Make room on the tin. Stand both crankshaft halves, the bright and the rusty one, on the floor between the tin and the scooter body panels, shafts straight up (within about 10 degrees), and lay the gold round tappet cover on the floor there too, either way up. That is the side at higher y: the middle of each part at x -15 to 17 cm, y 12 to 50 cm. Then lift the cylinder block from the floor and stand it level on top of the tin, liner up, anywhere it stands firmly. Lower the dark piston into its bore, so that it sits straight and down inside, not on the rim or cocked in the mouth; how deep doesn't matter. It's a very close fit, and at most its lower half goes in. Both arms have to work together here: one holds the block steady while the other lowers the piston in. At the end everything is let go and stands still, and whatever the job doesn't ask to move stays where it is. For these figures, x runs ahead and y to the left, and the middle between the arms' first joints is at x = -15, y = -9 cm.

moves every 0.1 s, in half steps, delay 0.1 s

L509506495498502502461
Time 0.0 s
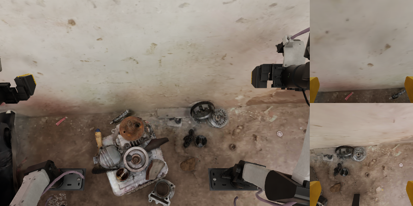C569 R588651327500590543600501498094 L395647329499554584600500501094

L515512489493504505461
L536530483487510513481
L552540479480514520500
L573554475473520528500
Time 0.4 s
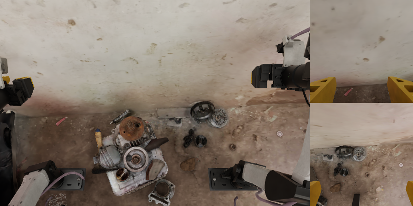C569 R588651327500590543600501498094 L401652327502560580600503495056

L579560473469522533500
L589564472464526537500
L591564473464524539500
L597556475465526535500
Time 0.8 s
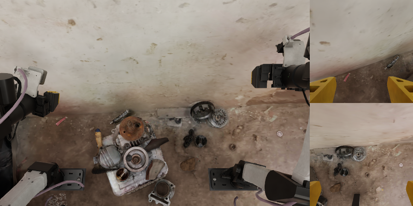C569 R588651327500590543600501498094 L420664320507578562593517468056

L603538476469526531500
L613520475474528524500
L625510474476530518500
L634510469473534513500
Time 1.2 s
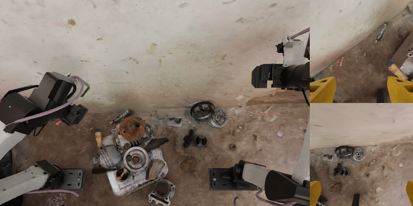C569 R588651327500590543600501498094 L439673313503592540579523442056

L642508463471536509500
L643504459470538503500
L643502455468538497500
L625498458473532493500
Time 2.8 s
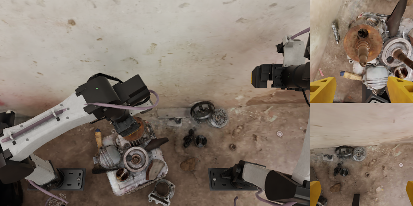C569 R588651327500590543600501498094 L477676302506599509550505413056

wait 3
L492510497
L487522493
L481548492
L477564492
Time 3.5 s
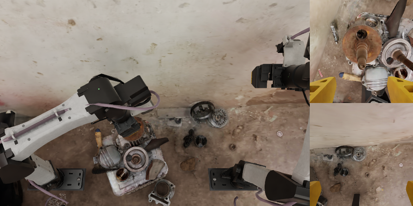C569 R588651327500590543600501498094 L477680302505599509550505413056

L480564494
L482562494
L486552499
L488542499
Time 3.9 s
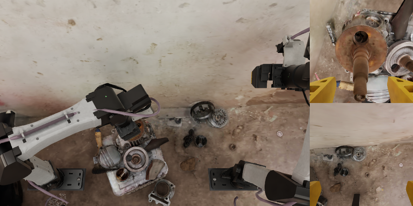C569 R588651327500590543600501498094 L476692302505600508549505413056

L496528504
L499520506
L497516506
L492516503
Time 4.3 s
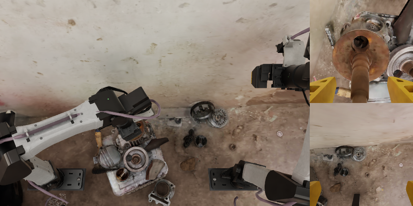C569 R588651327500590543600501498094 L477694302507599510549505413056

L492514501
L492514501
L492514501
L492514501
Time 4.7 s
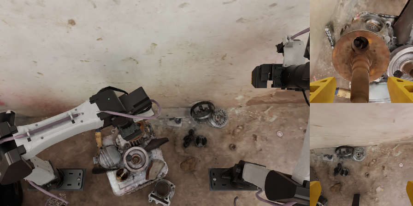C569 R588651327500590543600501498094 L478694303507599510549505413056

L490512501
L492508501
L496506500
L496504502
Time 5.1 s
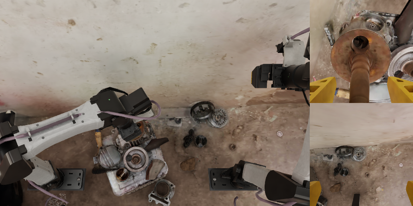C569 R588651327500590543600501498094 L477696302506599509549505413056

hold
hold
hold
L500500502500500500460
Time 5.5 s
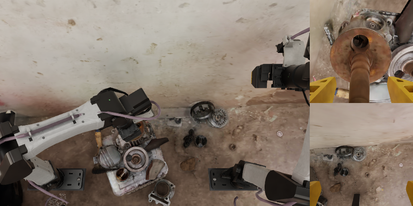C569 R588651327500590543600501498094 L476696302506599509549505413056

L500498502500500500460
L500498500500500500465
L500498500500500500483
L500498500500500500484
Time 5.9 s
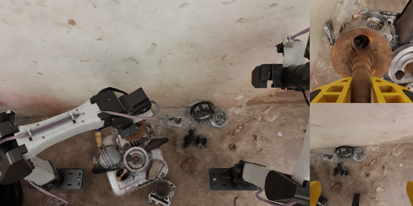C569 R588651327500590543600501498094 L476696302506599509549505413017

L500498500500500500484
L500498500500500500484
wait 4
L515474509507500489490
L528450521514500479490
L526444519514500481490
L524436518514500481490
L523412516514500481490
L521388516512500481490
L491370515511496485490
L464366515511492485490
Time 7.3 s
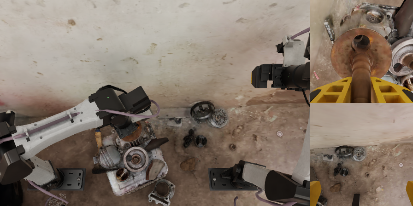C569 R588651327500590543600501498094 L474690301502600506549504413017

L419386510509488489490
L383398505509488489490
L363418499509488487490
L352446490507490491490
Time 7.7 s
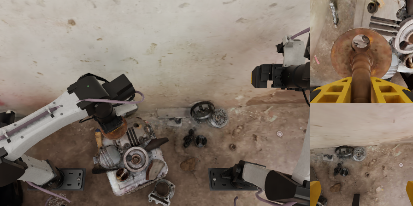C569 R588651327500590543600501498094 L457681303499600502557503418017

L351482484500492496490
L357502482496494496490
L369520483497496490490
L375530484497498488490
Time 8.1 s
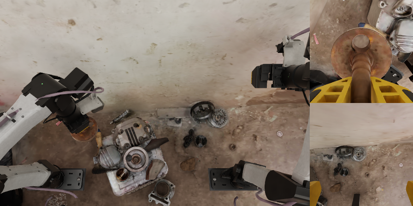C569 R588651327500590543600501498094 L430685300495600494567498426017

L387548485502500484490
L398562490504502482490
L412576496508502481490
L422586497510502481490
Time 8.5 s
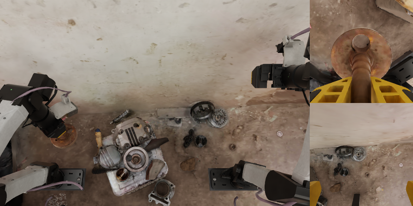C569 R588651327500590543600501498094 L409698299502599489575491434017

L432596497512502483490
L440604500513502485490
L449614505513500489490
L455620506515496491490
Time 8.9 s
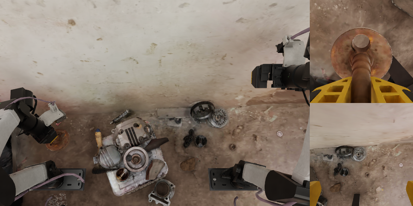C569 R588651327500590543600501498094 L395719298507600494578491439017

L463622507519492494490
L467624505518490496490
L478620504518490498490
L483614504518490498490
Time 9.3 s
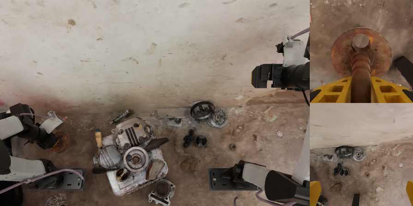C569 R588651327500590543600501498094 L387744299506600505583498444017

L494598503516490498490
L502584502515490495490
L510568501511494493490
L512556501507496493490
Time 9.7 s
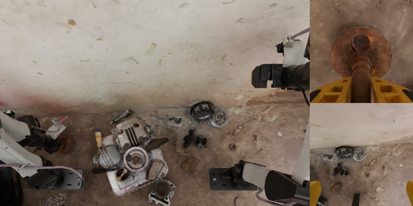C569 R588651327500590543600501498094 L385762298503599511586503449017

L514542505505498492490
L509532509507498495490
L504520517508498497490
L500512522508498497490
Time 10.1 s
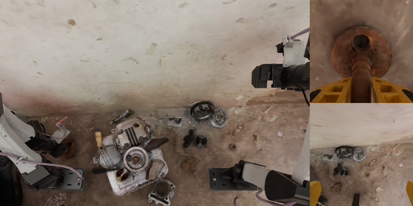C569 R588651327500590543600501498094 L387769295505600509586500449017

L500504518506498497490
L500506516504498496490
L500506516
L500506516
L500506516
L500506516
L500504516
L500504516
L500504516
L500504516
L498498522504498498539
L496490526504498498539
L493468529506498499528
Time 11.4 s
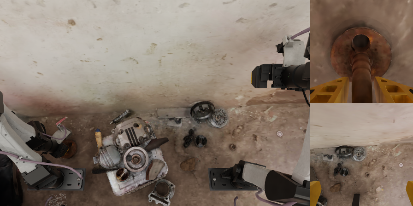C569 R588651327500590543600501498094 L386770296505599509586500449053

L496446526506498499500
L491420533510498501500
L491406529510498503500
L515394530506506501500
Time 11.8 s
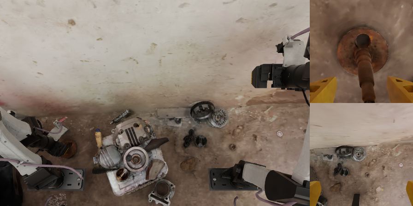C569 R588651327500590543600501498094 L386759297507600506586497449054

L537386532500514498500
L563372538496520500500
L571360551498520504500
L584354548501518512500
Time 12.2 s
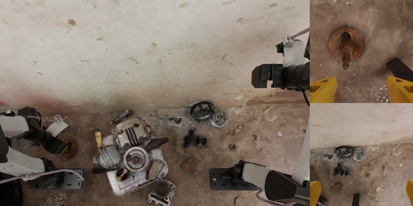C569 R588651327500590543600501498094 L397738296512599494578487438054

L591356541500516516500
L600360530504514520500
L604362524510510521500
L611368513518508522500
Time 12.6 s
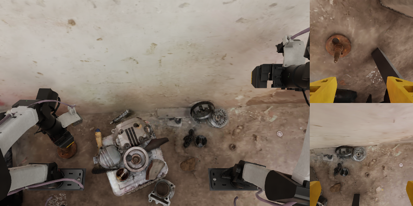C569 R588651327500590543600501498094 L414715298502599486565488425054

L616372507524506520500
L621380494531504517500
L626384486535502511500
L631396470536502505500
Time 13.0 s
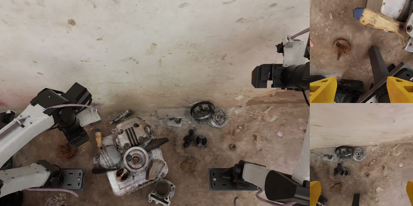C569 R588651327500590543600501498094 L435695295491600496552501415054

L638404461536502501500
L640428443535502495500
L641442433535500489500
L622464423532500485500
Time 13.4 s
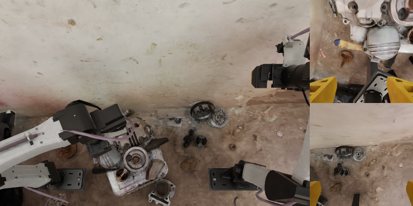C569 R588651327500590543600501498094 L459683284493599512541514410054

L606480420528500483500
L581496431522498482500
L572502443518498480500
L556500465513496485500
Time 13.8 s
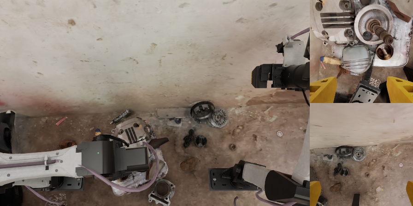C569 R588651327500590543600501498094 L473683270500598522536520409054

L548496477511496487500
L535492491509494489500
L522488496507496491500
L516486500505496490500
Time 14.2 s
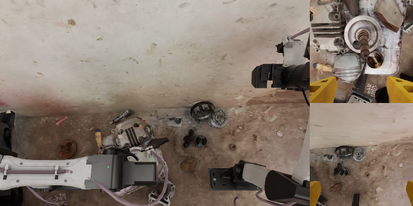C569 R588651327500590543600501498094 L477685268501597524537522410054

L516486500505498490500
L514486499505498492500
L514486499505498492500
L512488499505498494500
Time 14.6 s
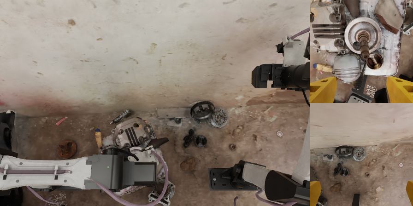C569 R588651327500590543600501498094 L479684268503597525538522410054

L506494499
L504498500
hold
hold
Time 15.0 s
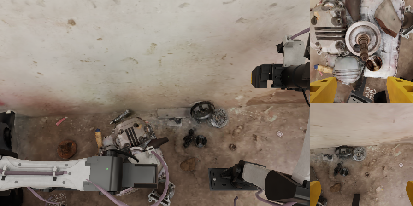C569 R588651327500590543600501498094 L479683268504596526539523411054

hold
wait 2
L494512501
L490522503
L485548509
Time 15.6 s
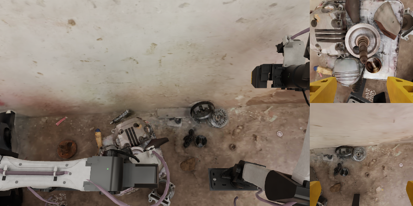C569 R588651327500590543600501498094 L481684268507596526540521411054

L477572514
L478578520
L478578524499502506500
L481566526499502506500
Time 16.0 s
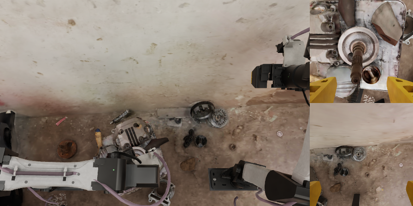C569 R588651327500590543600501498094 L482695269509596526540521411054

L480560522499502510500
L486546519499502510500
L490542517499502512500
L487530513499502510500
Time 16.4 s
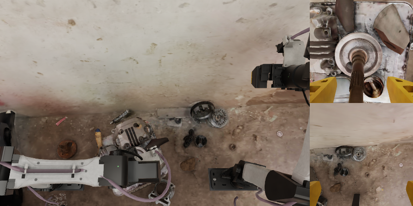C569 R588651327500590543600501498094 L483701271509596527540521411054

L483522510499502510500
L481516508499500508500
L481516508499500508500
L481516508499500508500
L481516508499500508500
L481514508499500508500
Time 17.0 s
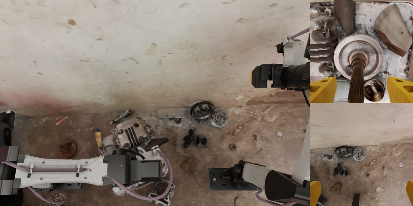C569 R588651327500590543600501498094 L483702272507596527539522411054

L487510505
L492506501
L494504499
hold
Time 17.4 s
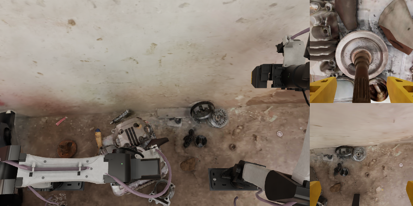C569 R588651327500590543600501498094 L482704272505596527539523411054

hold
hold
L500500500498500500460
L500500500498500500460
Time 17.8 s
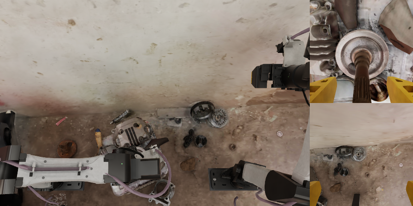C569 R588651327500590543600501498094 L481704272505596527539523411035

L500500498498500500465
L500498500502500500483
L500498500502500500484
L500498500500500498484
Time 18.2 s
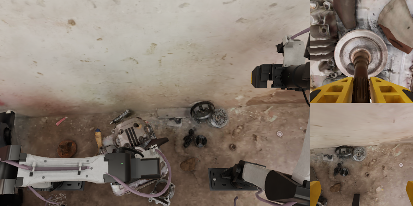C569 R588651327500590543600501498094 L482704272505597526539522410017

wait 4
L515474511509500489490
L532450523516500479490
L532442521516500479490
L531436517516500479490
L531410511514500479490
L534386503514500479490
L530350501512498479490
L528326499512496475490
L490334521510494475490
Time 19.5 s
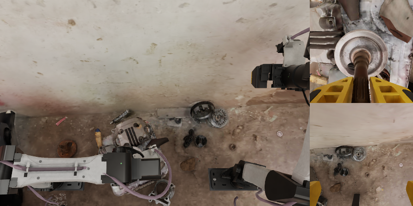C569 R588651327500590543600501498094 L479693271498597525537524410017

L452352544508494475490
L411380566504494478490
L391398584504494480490
L385428587502498482490
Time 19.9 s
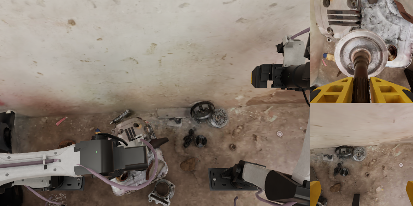C569 R588651327500590543600501498094 L465679278499597522544521413017

L378454581499504490490
L378472573497508494490
L387478569495514491490
L397484564495516487490
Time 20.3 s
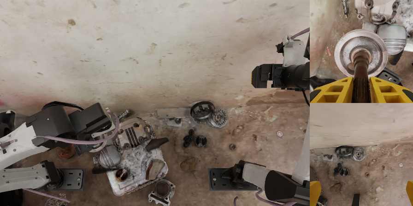C569 R588651327500590543600501498094 L442677292496599515552515416017

L406490561497520486490
L410504558498522484490
L416514562500522480490
L424540561504522480490
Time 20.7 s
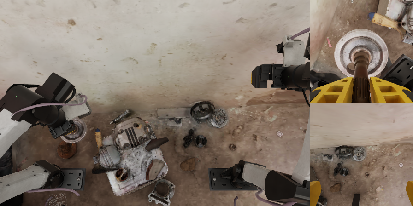C569 R588651327500590543600501498094 L422682302499600506556506417017

L430562560504522482490
L455594546502520484490
L475612534502518484490
L500622522506514484490
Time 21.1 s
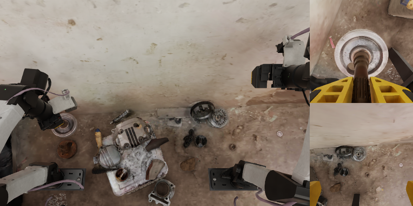C569 R588651327500590543600501498094 L409700309503600505553502415017

L510624517506508484490
L519626516507502487490
L519628516507498487490
L519628514507496487490
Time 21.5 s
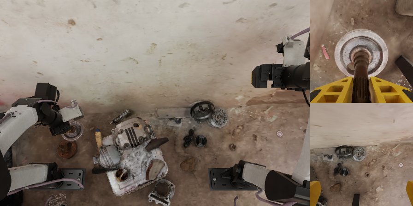C569 R588651327500590543600501498094 L409727310505600506551502414017

L519630512507494487490
L519618510507492487490
L519606510505492486490
L517584510503492488490
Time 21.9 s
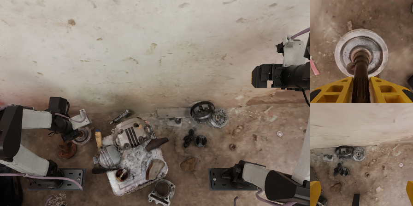C569 R588651327500590543600501498094 L410751309507599509552504415017

L517570514503494488490
L517552516503496488490
L516542518505496488490
L514526517503496490490
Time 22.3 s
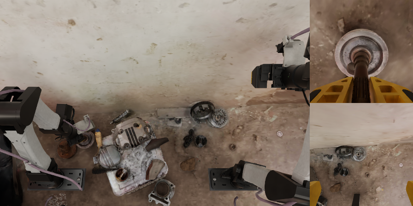C569 R588651327500590543600501498094 L410763307507600507553502415017

L514518519505496490490
L512508521503496492490
L512508517503496492490
L512506519503496492490
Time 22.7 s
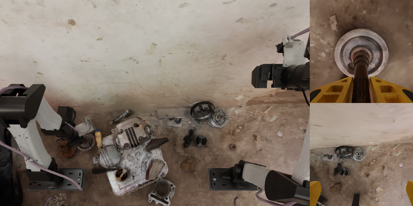C569 R588651327500590543600501498094 L410765305507600505554501416017

L512506519503496492490
L512506519503496492490
L512506519503496492490
L512506519503496492490
L512506519503496492490
L512506519503496492490
L512506519503496492490
L512498525503496492540
L513490531503496492540
L512468537505496492540
L514444540509498493526
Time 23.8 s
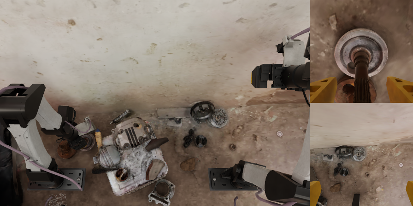C569 R588651327500590543600501498094 L409764304507600502554498416062

L515410552513500493518
L515390554515502493506
L522364564517512494500
L529344579520524496500
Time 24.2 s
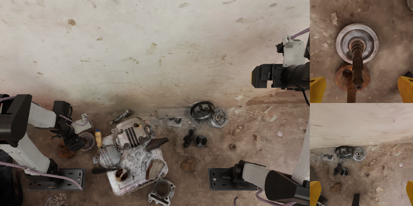C569 R588651327500590543600501498094 L410748305507600499554495416079

L549332573522536498500
L565328560522544498500
L584340522520546500500
L599350497520548500500
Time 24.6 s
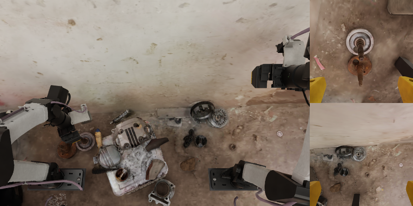C569 R588651327500590543600501498094 L417722308505600500535498406079

L614374463518548500500
L622392445516546498500
L622418427512542497500
L618434417510538497500
